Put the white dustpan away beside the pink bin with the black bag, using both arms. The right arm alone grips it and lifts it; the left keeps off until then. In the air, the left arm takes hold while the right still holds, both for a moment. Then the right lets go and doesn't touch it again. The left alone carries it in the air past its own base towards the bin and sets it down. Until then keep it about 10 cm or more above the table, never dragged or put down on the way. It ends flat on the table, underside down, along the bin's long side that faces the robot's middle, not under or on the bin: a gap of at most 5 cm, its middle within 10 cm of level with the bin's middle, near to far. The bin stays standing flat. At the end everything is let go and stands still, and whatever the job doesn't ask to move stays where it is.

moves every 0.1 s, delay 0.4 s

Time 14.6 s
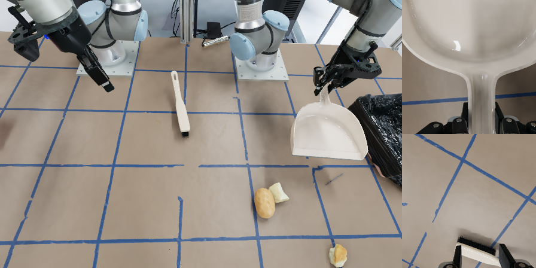C560 R447605344522597495450516585045 L615629368500600493400500503030

L519500503500496500490
L510500501
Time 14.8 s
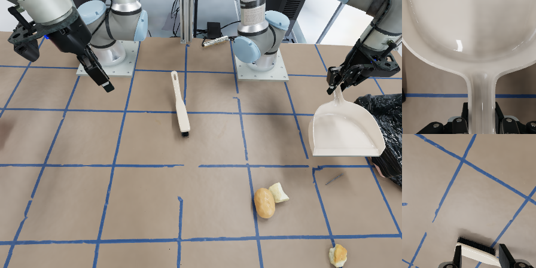C560 R447605344522597495450516585045 L626629370500600493400500496030

L506500500
L503499500
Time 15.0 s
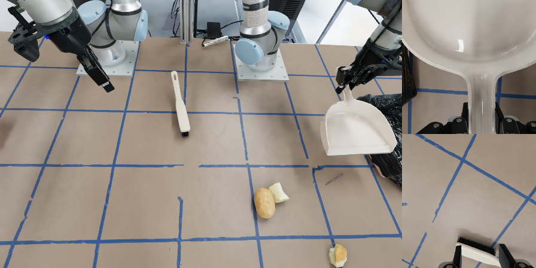C560 R447605344522597495450516585045 L633629371501600493400500491030

L502499500
hold
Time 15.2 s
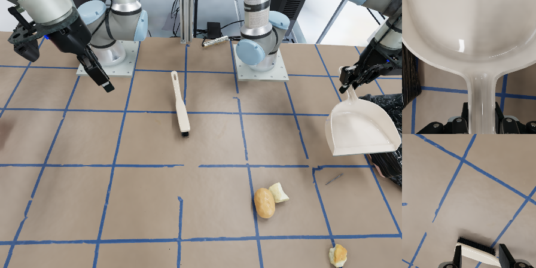C560 R447605344522597495450516585045 L636629372501600493401500489030

hold
hold
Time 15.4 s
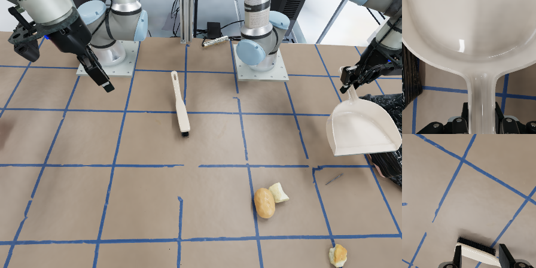C560 R447605344522597495450516585045 L636629372501600493401500488030

hold
hold
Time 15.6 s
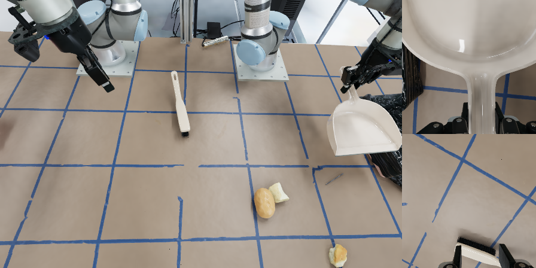C560 R447605344522597495450516585045 L637629372501600493401500488030

L499509500
L499517500
L499533500
L499547500
L499561500
L499570500
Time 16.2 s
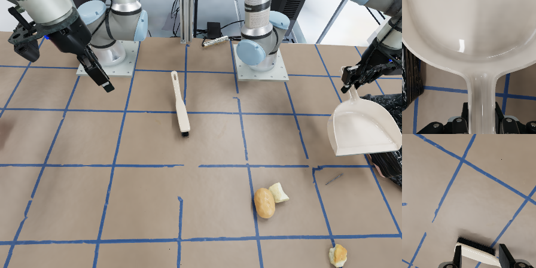C560 R447605344522597495450516585045 L637630372501600493401500488030

L499571501
L498568501
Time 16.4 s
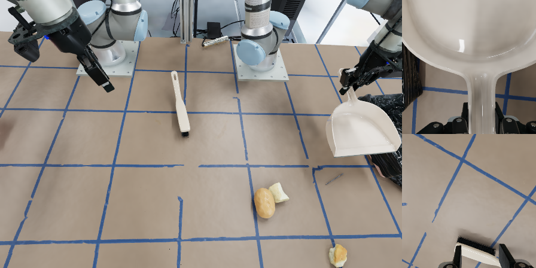C560 R447605344522597495450516585045 L637633372501600493401500488030

L498556501
L498546501
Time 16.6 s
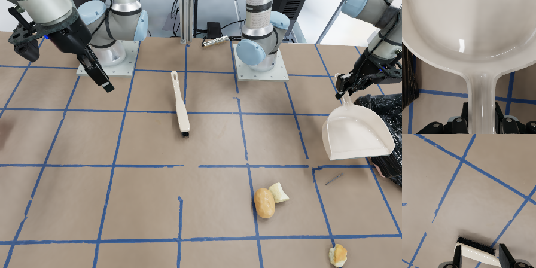C560 R447605344522597495450516585045 L637639372501600493401500488030

L498535501
L499528501
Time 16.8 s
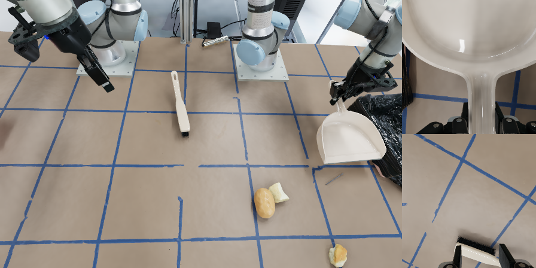C560 R447605344522597495450516585045 L637648371501600493401500488030

L499519501
L499512500
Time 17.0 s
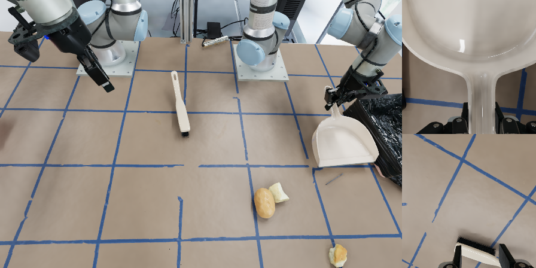C560 R447605344522597495450516585045 L637655372501600493401500488030

L499507500
L499504500
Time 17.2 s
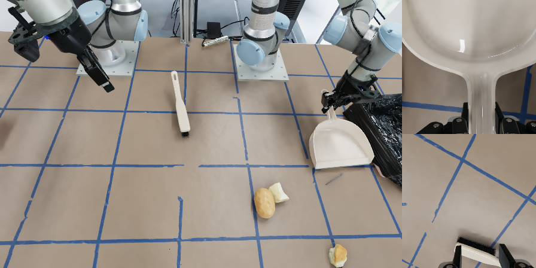C560 R447605344522597495450516585045 L637660372501600493401500488030

L499502500
hold
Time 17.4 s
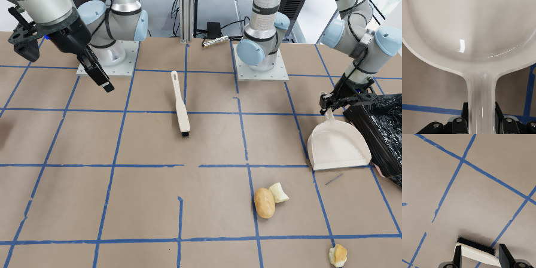C560 R447605344522597495450516585045 L637662372501600493401500488030

L499501501501500501522
L499501501501500501522
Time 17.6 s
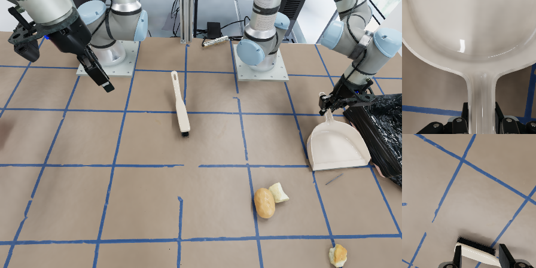C560 R447605344522597495450516585045 L637663372501600493401500488030

L500500501501500501522
L500500500500500500522
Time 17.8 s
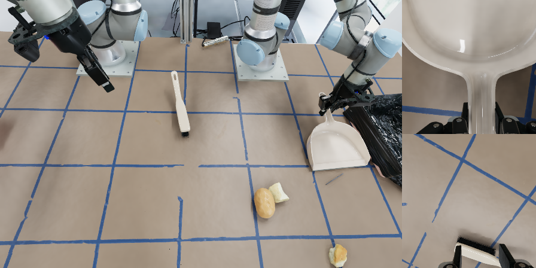C560 R447605344522597495450516585045 L637663372501600493401500488030

L501499500500500500518
hold
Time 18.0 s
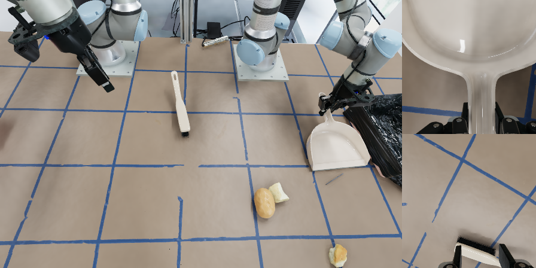C560 R447605344522597495450516585045 L637663372501600493401500488030

hold
hold
